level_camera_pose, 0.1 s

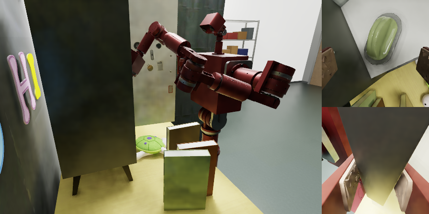R 52 144 1230, 65 45 -61, -68 0 -73, 27. L -173 192 847, -52 82 -25, 11 35 93, 74. Camera 677, 0 34 94, 100 0 0
R513536558565545439432500427027 L457548462448582475511535593074

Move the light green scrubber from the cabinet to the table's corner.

R513536558566545439432500426000 L451551461449583476511534593074
